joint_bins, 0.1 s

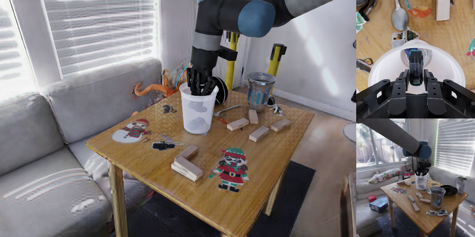R joints -193 -63 94 -123 -82 106, 657 18 103, 6 12 -99, -88 48 0, 25. Camera 336 594 431, 48 -71 -52, -83 -56 0

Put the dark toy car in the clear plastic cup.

128 128 128 128 128 128 12
